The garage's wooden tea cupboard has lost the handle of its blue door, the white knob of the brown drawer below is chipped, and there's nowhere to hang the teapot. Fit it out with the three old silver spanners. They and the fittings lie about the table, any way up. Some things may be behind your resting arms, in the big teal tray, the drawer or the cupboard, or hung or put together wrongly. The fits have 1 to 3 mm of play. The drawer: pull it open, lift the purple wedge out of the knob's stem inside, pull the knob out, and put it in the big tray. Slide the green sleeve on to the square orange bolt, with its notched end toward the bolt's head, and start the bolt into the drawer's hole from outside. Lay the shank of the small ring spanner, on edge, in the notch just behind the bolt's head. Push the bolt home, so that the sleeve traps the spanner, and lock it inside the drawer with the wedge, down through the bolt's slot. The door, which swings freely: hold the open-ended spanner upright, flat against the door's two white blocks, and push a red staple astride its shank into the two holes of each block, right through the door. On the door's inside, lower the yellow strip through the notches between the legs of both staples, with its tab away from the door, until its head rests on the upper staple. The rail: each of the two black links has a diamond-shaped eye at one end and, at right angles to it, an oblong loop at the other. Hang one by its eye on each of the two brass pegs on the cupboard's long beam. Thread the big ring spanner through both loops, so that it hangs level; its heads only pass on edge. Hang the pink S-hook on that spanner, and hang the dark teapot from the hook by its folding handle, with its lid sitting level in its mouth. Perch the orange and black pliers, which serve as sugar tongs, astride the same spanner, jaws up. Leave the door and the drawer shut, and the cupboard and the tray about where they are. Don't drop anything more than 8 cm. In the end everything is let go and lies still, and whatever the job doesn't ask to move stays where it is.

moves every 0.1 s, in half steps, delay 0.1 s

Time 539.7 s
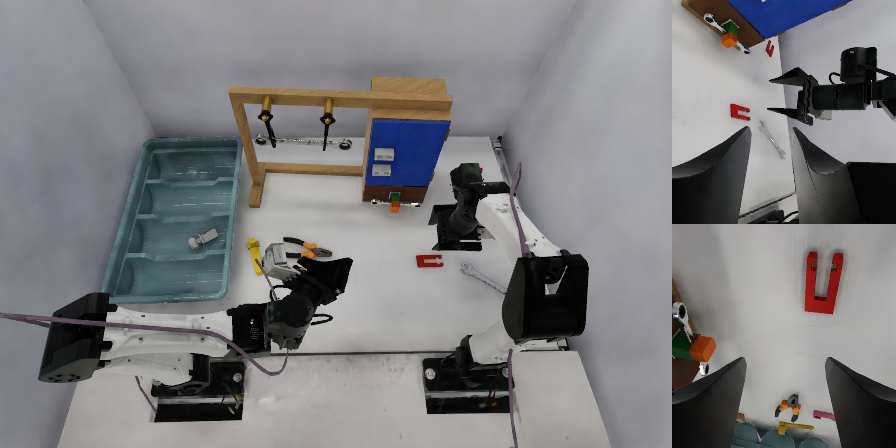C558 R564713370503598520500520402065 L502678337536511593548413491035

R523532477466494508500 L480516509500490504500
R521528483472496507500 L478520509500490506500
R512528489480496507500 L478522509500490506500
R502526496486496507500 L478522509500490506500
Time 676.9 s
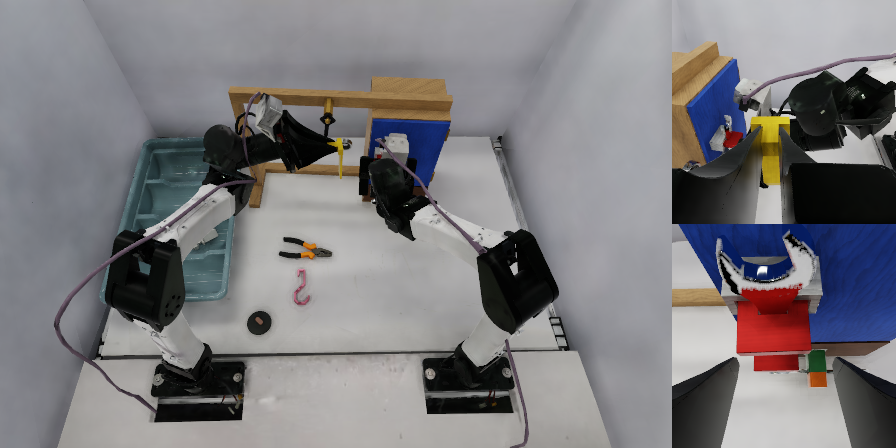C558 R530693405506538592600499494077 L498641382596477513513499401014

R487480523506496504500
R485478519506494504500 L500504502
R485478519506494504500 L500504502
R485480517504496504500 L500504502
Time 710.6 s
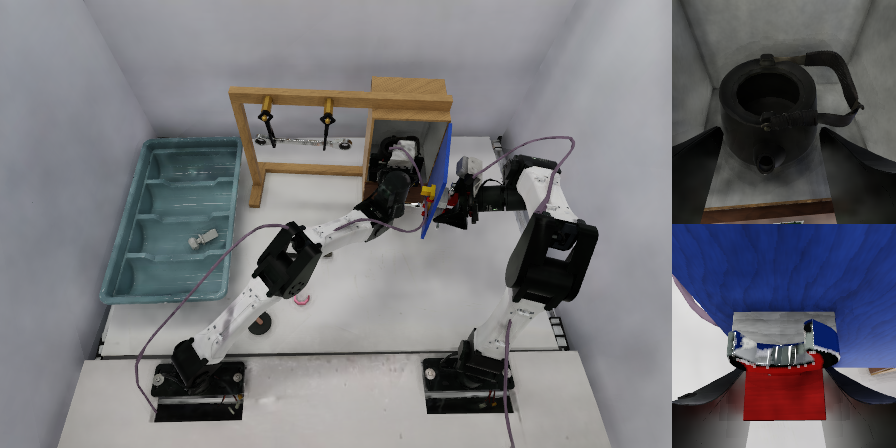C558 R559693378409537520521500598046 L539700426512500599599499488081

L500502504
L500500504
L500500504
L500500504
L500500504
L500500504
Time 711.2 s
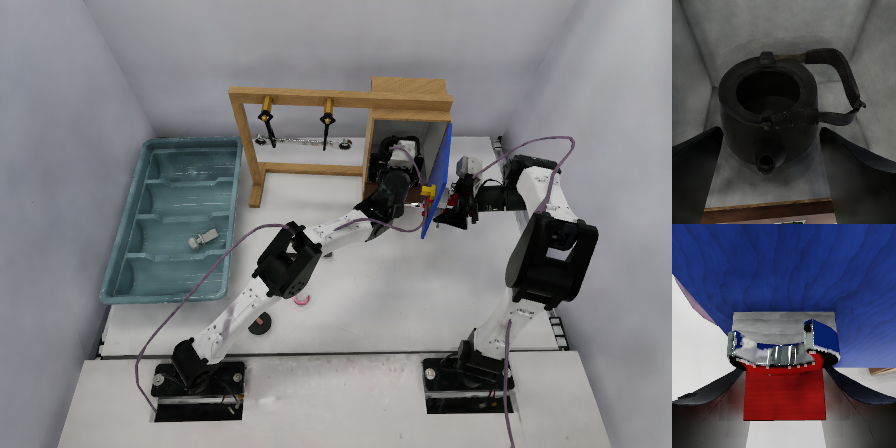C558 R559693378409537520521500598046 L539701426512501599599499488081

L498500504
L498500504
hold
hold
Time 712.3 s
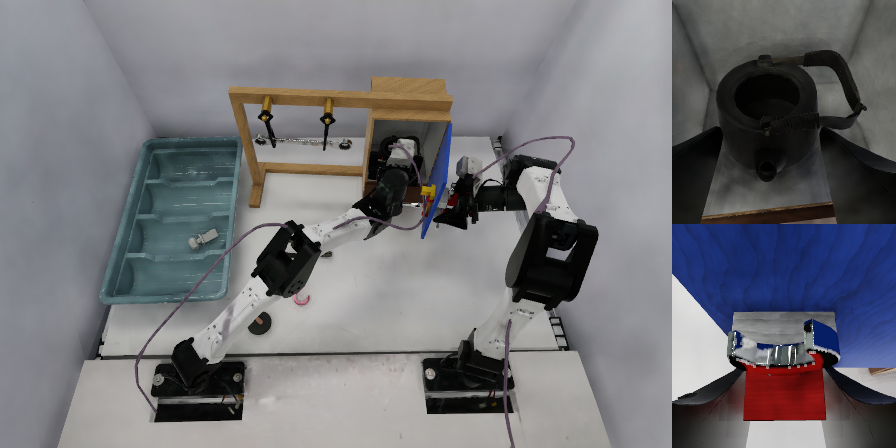C558 R559693378409537520521500598046 L539701427514501599599499486081

L498466502
L498468502
L496462502
L494458504
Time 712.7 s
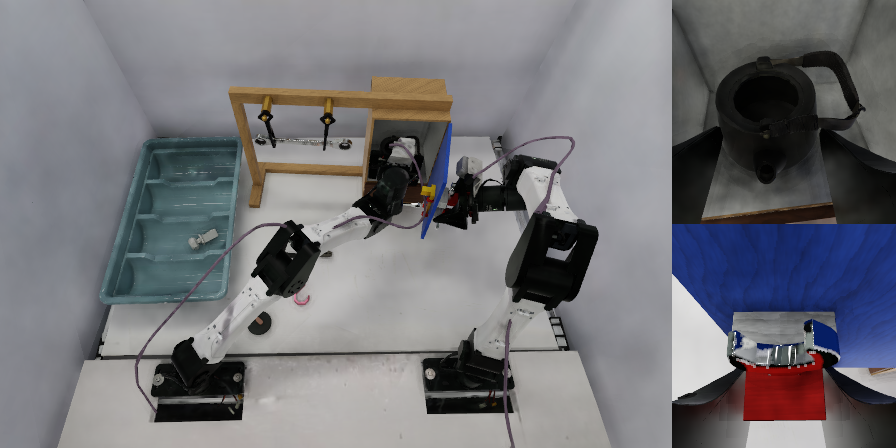C558 R559693378409537520521500598046 L540700427515502599599500485081

L492452504
L492452504504502496500
L490448504504500496486
L488442505504500494486
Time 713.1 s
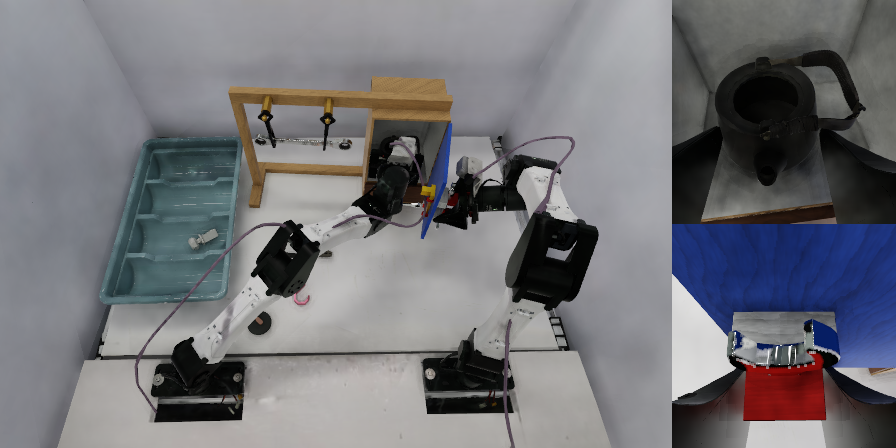C558 R559693378409537520521500598046 L539700427515503599599501485079

L488434503506500494489
L490434500506500494500
L496430500506500494460
L500426498506500494460
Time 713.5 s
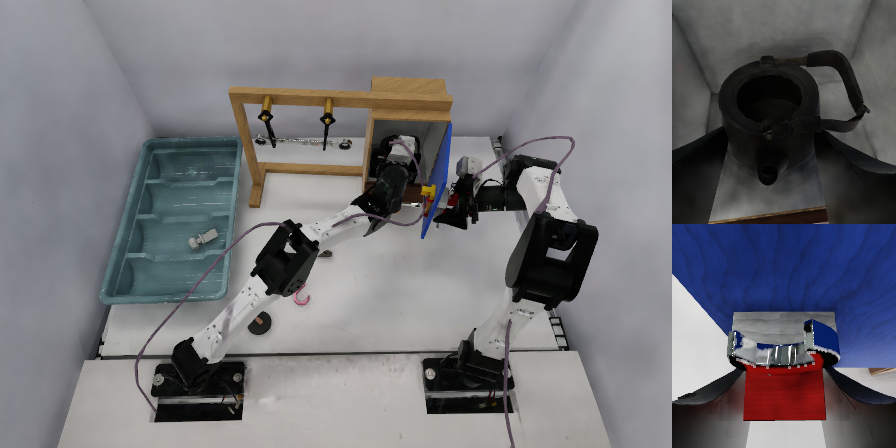C558 R559693378409537520521500598046 L539700428515504599599502484070

L500426498506500492460
L500432498508500492460
L498444496506498492467
L496452496504498494474
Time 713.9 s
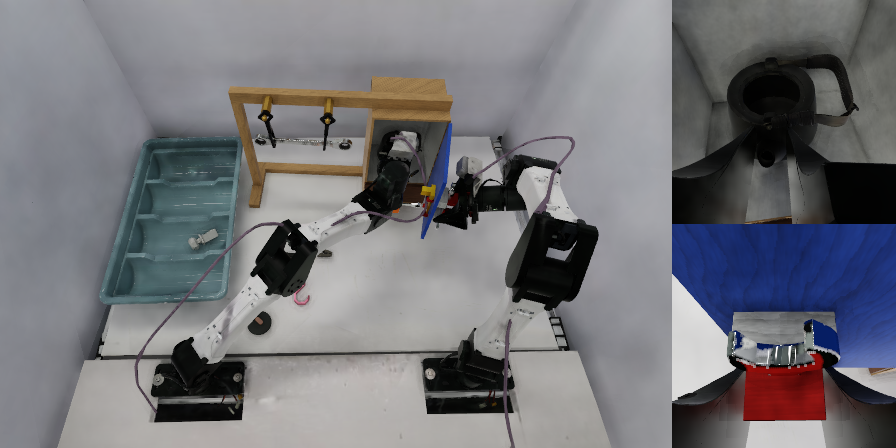C558 R559693378409537520521500598046 L540697428516503599599502484021

L492454498504498494484
L492454500506496492484
L490454500506496492484
L490454500506496492490
L490454500506496492490
L490454500506496492490
L490454500506496492490
L492454498506496492490
L492456500506498492490
L494456498506498494490
L494456498506498494490
L494456498506498494490
L494456498506498492490
L494456500506498492490
L494458500506498494490
L494456498506498494490
L494456498506498494490
L494456500506498492490
L494458500506498492490
L494456500506498492490
L494456498506498494490
L494456498506498494490
L494458500506498494490
L494456500506498492490
L494456500506498492490
L494456500506498492490
L494456498506498494490
L494458500506498494490
L494458500506498494490
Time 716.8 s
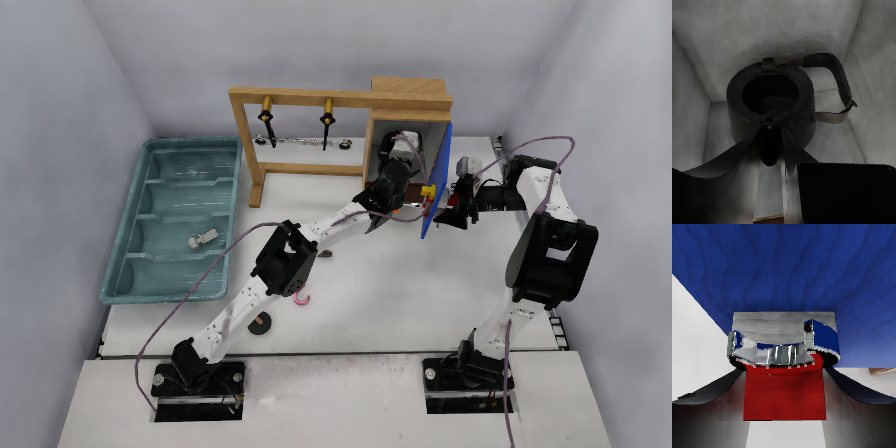C558 R559693378409537520521500598046 L540697428517504599599502483016

L494458500506498492490
L494458500506498492490
L494462494506500494490
L493464488506504494490
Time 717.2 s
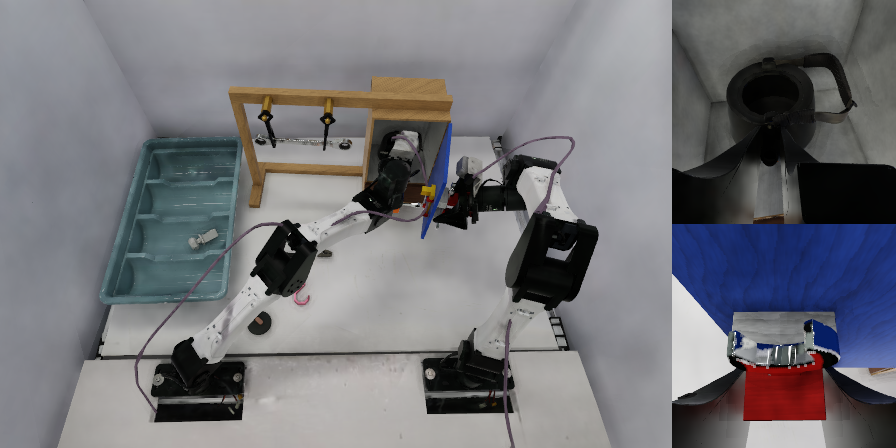C558 R559693378409537520521500598046 L540697428517504598599503483016

L495466488506504494490
L497468486506506494490
L501472486506508492490
L501474484506508492490
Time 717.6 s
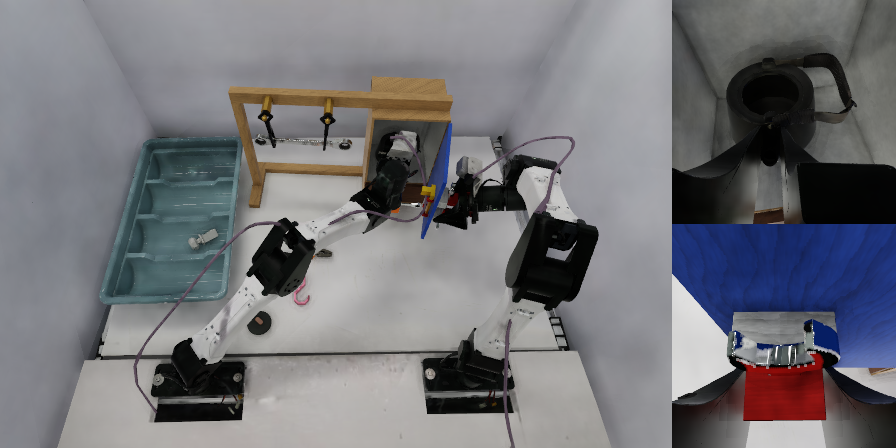C558 R559693378409537520521500598046 L538696427517506598598504483016

L505476482506510494490
L507480482506512494490
L509480482506512494490
L509482480506512494490
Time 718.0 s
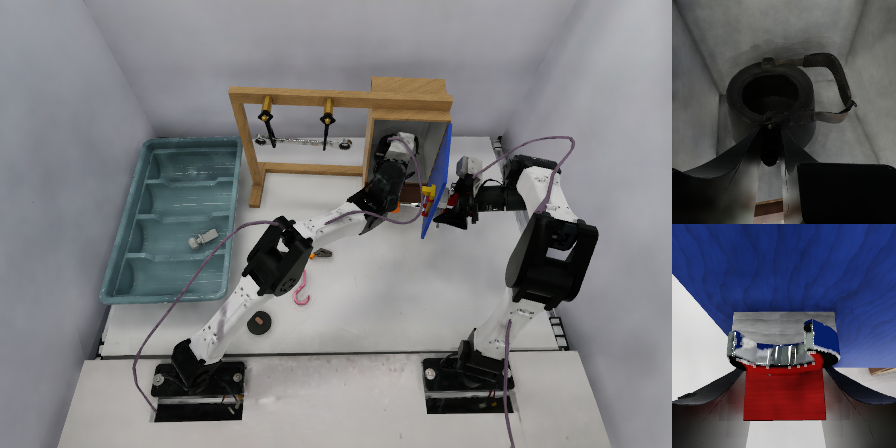C558 R559693378409537520521500598046 L537696425519506598598504481016

L511484477506514494490
L513484479506512494490
L513486477506514496490
L513488477506514496490
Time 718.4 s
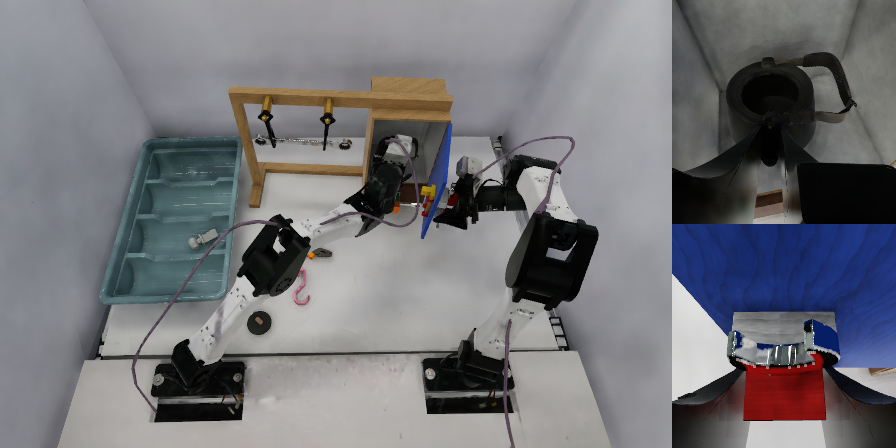C558 R559693378409537520521500598046 L536696423522507597597504478016

L513488475506514496490
L515488473506516496490
L515488473506516496490
L515488475506516496490
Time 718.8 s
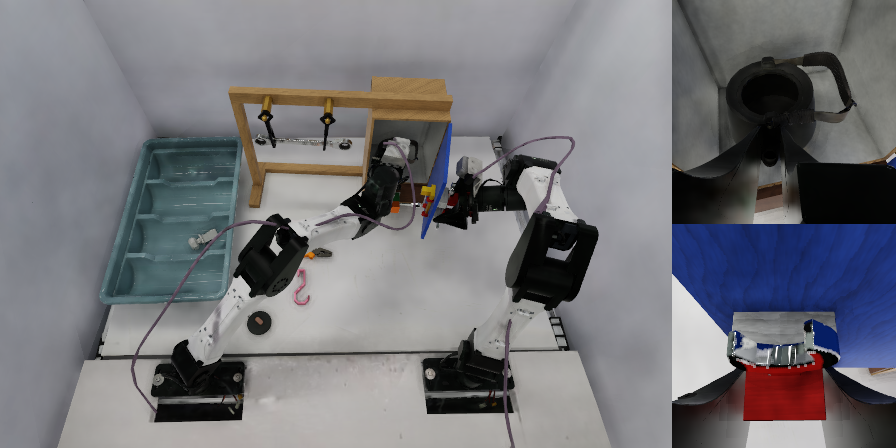C558 R559693378409537520521500598046 L536697421525506597597504475016

L515488473504516496490
L515490473506516496490
L515490473506516496490
L515490471506516496490
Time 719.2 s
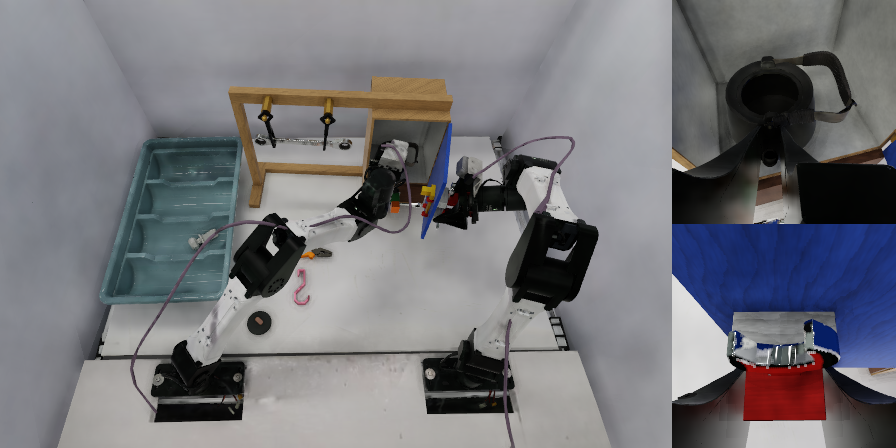C558 R559693378409537520521500598046 L535697419528506596596503472016

L515490471506516498490
L515490473506516498490
L515492471504516498490
L515492469506516498490
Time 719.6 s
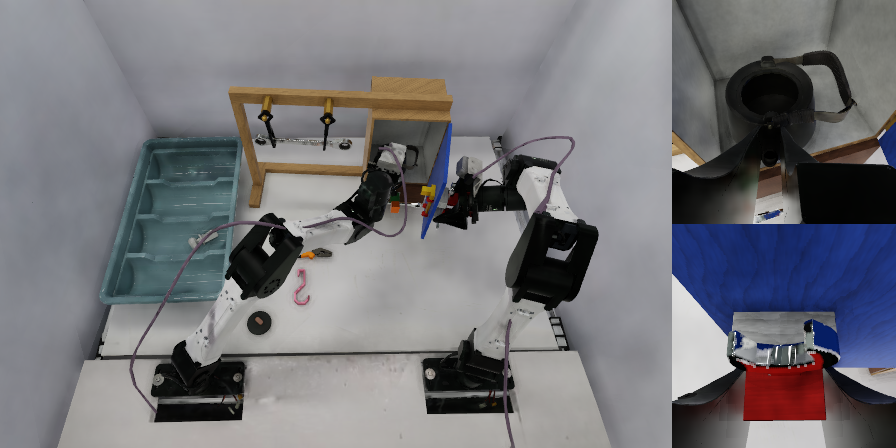C558 R559693378409537520521500598046 L535697417531506595595503469016

L515492471506516498490
L515492469506516498490
L517494469506518498490
L517492471506516498490
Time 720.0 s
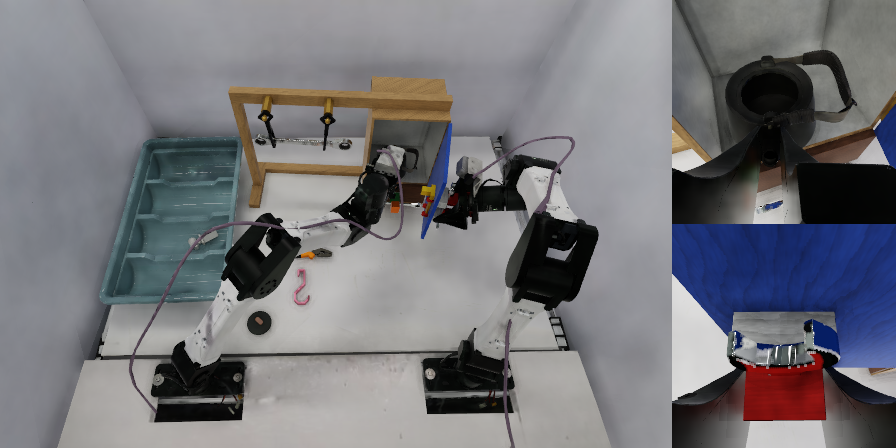C558 R559693378409537520521500598046 L534697415534506594594503466016

L517494475506516498490
L517492481506512498490
L517492483504512498490
L517492483504510498490
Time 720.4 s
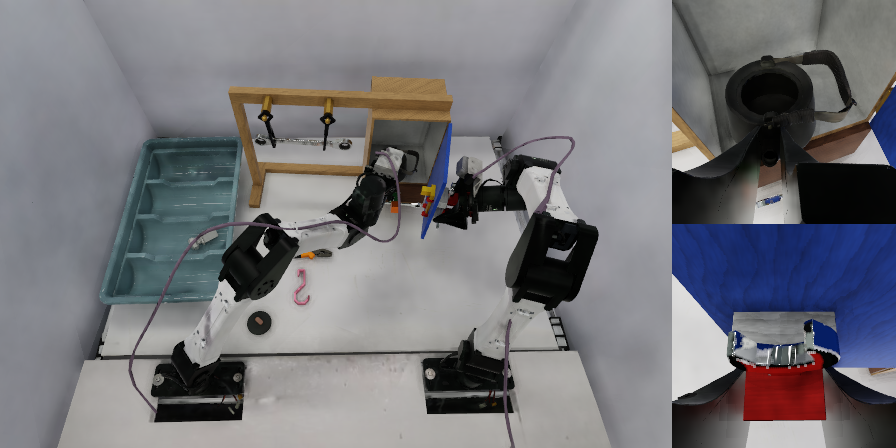C558 R559693378409537520521500598046 L534697413536506593593503463016

L517492483504510498490
L517494483504510498490
L517492483504510498490
L517492483504510498490
L517492483504510498490
L517492483504510498490
L517492483504510498490
L515492485504510498490
L512492491504506498490
L510492494504504498490
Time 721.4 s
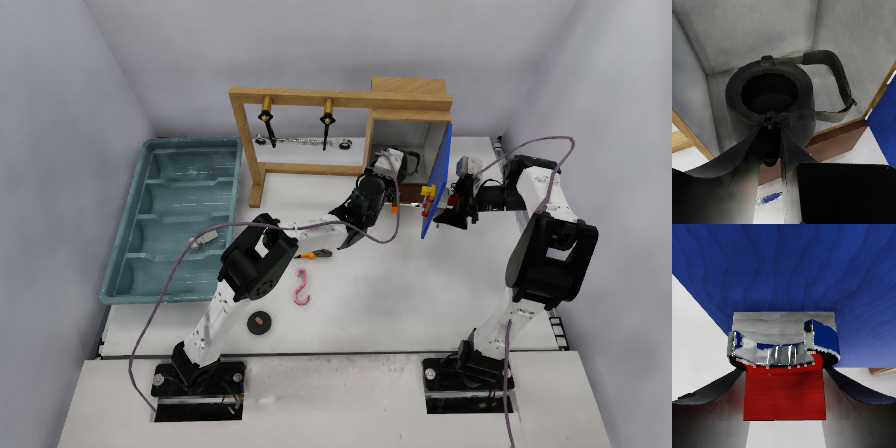C558 R559693378409537520521500598046 L534697412538506592592503461016

L508492496
L508492496
L508492496
L508492496
L508492498
L506494498
L506494498
L506494498
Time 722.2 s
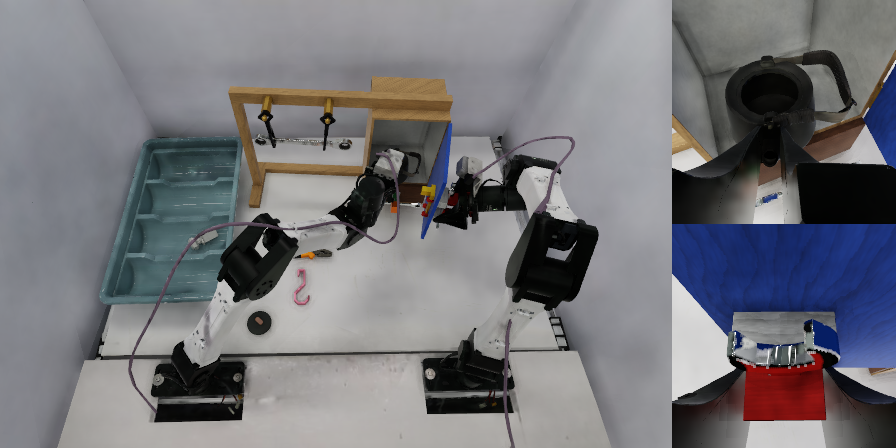C558 R559693378409537520521500598046 L535697412540506592592504460016

L506494498
L504494498
L504494498
L504488498
L504482498
L504478498
L504472498
L504472498
L504472498
L504472498
L504472498
L504474498
L502474502
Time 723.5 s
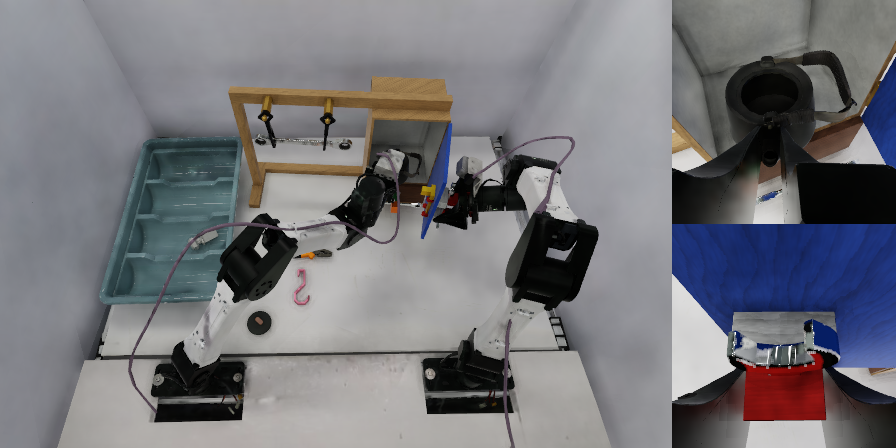C558 R559693378409537520521500598046 L535697412540507591591504459016

L500476504504498494490
L498478506504498494490
L498478508504498494490
L498478508504498494490
L498478508504498494490
L498478508504498494490
L498478508504498494490
L498478508504498494490
L498478508504498494490
L498480506504498494490
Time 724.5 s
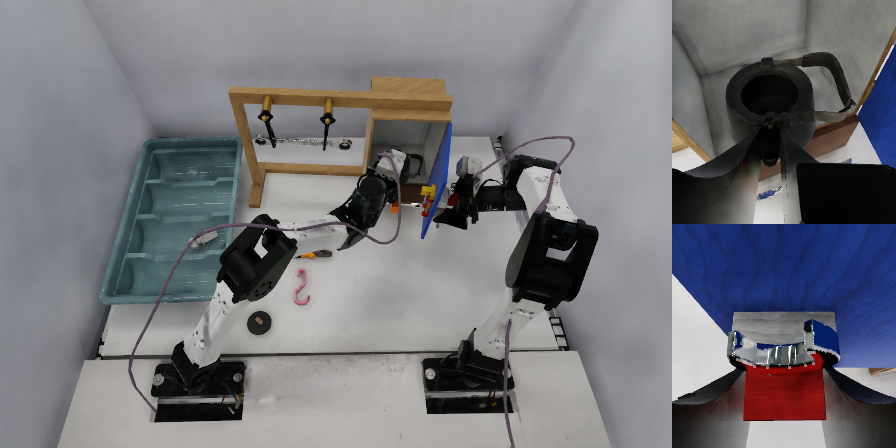C558 R559693378409537520521500598046 L536696411541507591591504459016

L500482504504498496490
L500488502
L498488502
L498488504
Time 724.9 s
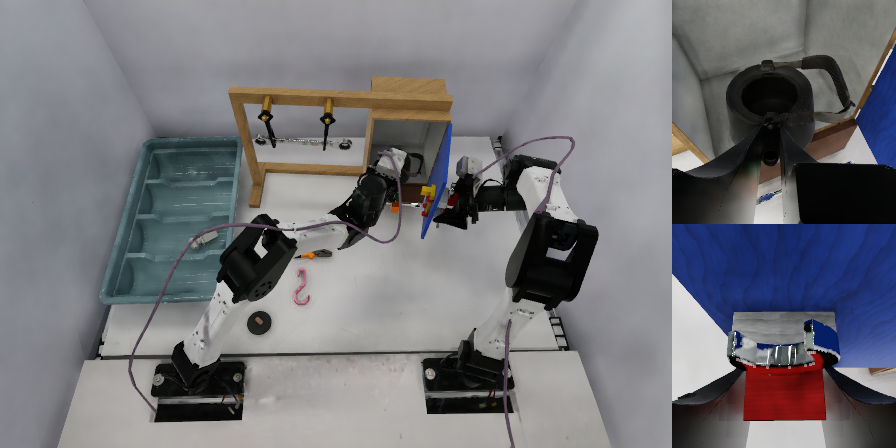C558 R559693378409537520521500598046 L536695411541506591591504459015

L496490504
L498490504
L498490504
L498490502
L498492502
L496492502
L496492502
L496492502
L498494502
L496492502
L496492502
L496498502
L498504502
L498510502
L498514502
L498520504
L498526504
L496526504
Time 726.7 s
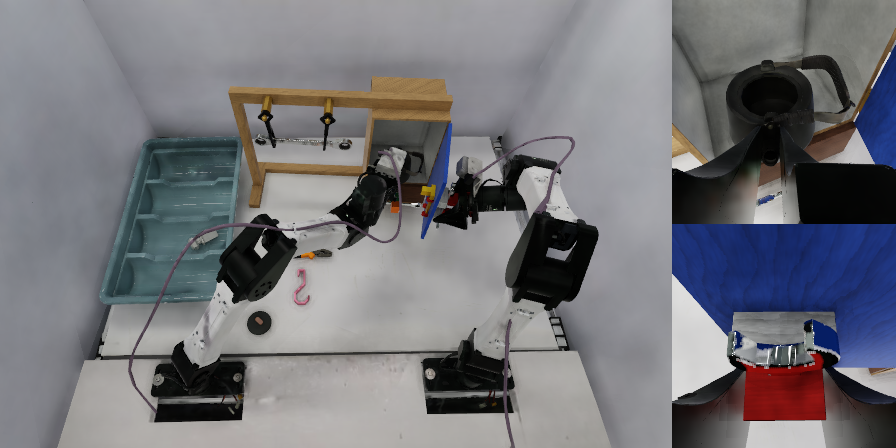C558 R559693378409537520521500598046 L536694411541505591591503459015

L498528502
L498532502
L498534500
L496534502
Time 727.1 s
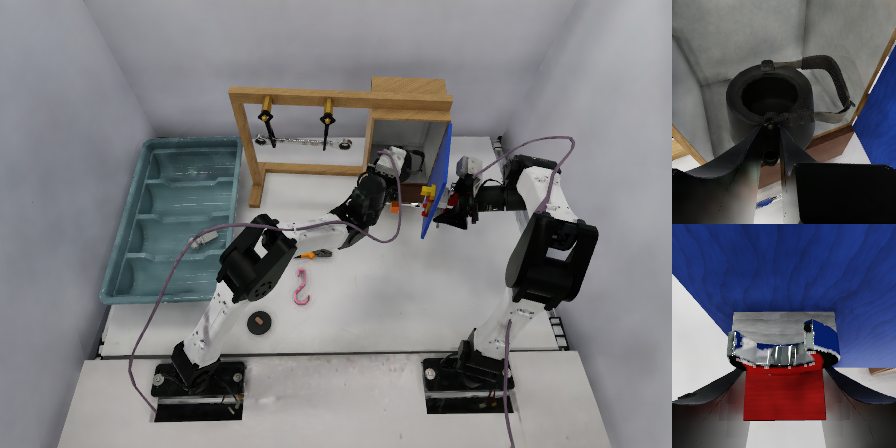C558 R559693378409537520521500598046 L536693411541503591591502459015

L496536502
L496536502
L496536502
L498536500
L496536502
L498536500
L496536502
L498536500
L496536502
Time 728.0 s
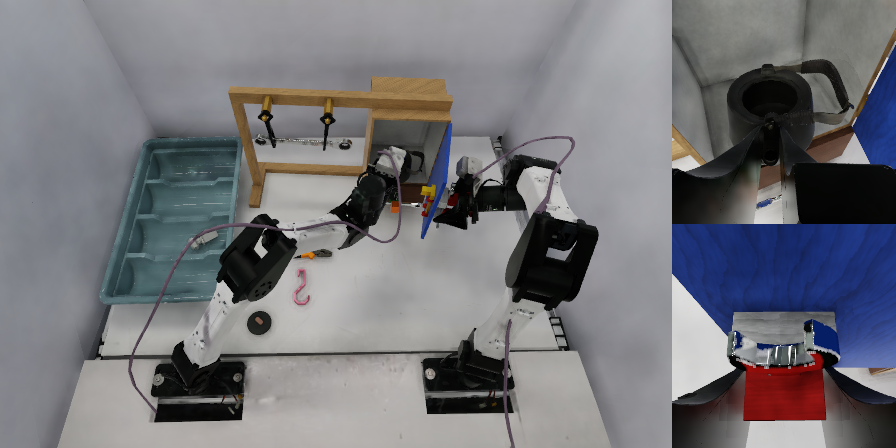C558 R559693378409537520521500598046 L536693412541503591591502459015

L496538502
L496538502
L498538500
L498538500
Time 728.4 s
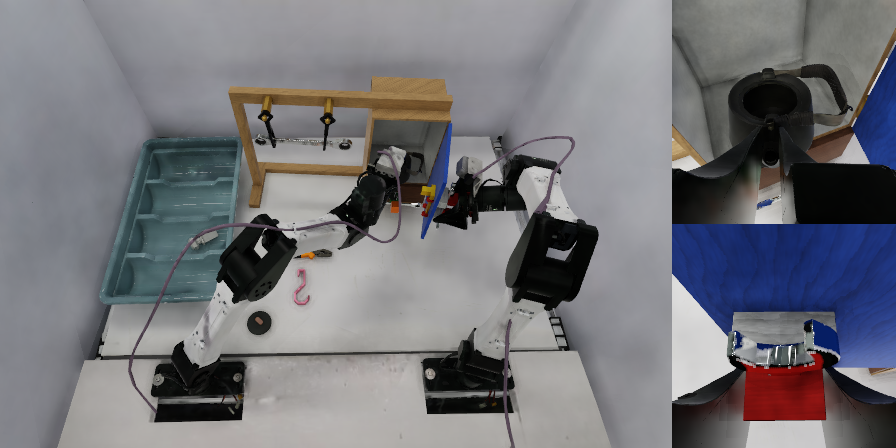C558 R559693378409537520521500598046 L536693412541503591591502459014

L496540500
L496542502
L496542502
L496542502
L496542502
L496544500
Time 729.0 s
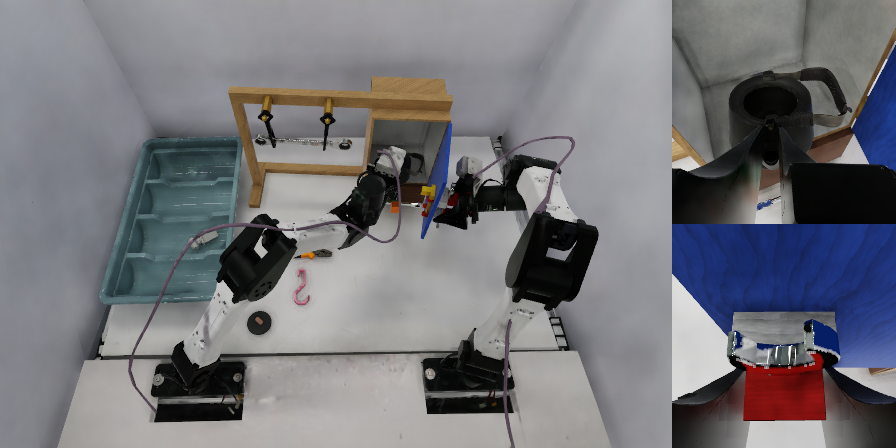C558 R559693378409537520521500598046 L536693412541502591591502459014

L498544500
L498546500
L496548500496500504490
L496548500496500504490
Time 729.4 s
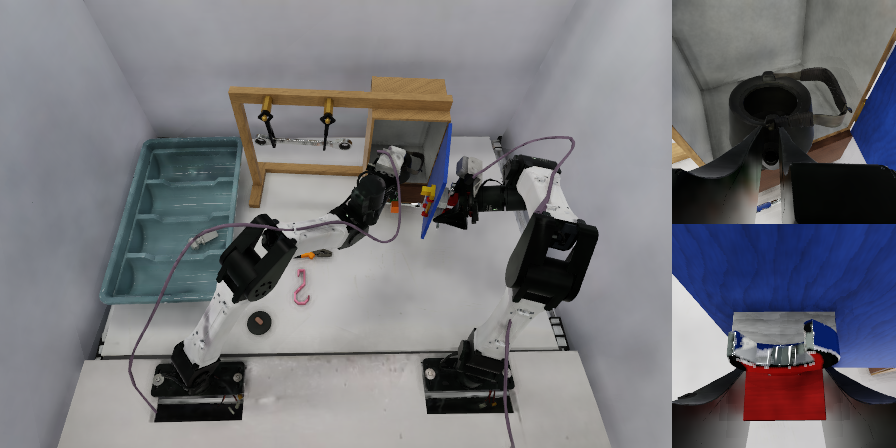C558 R559693378409537520521500598046 L536692412541501591591501459014

L496548500494500504490
L498550498494500506490
L498552498494500506490
L498552498494500506490
L498552498494500506490
L498552498494500506490
L498552498494500506490
L498550498494500506490
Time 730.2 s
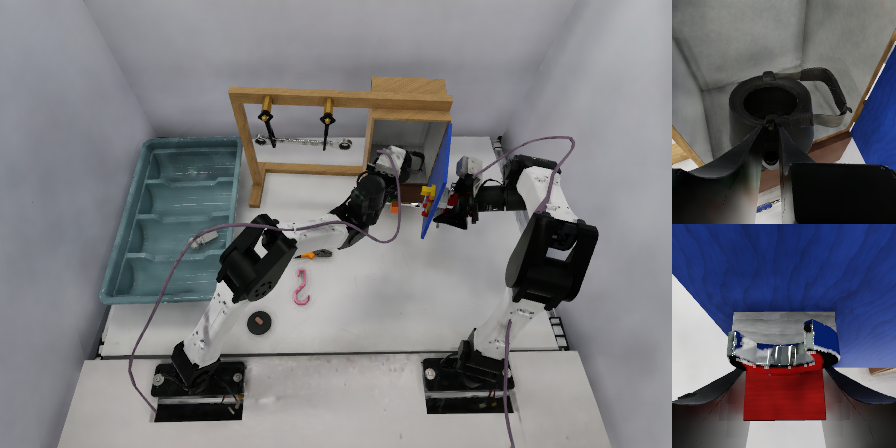C558 R559693378409537520521500598046 L536692412541501591591501459014

L500544498494500504490
L500538500494500504490
L500538500494500506490
L500538500494500506490
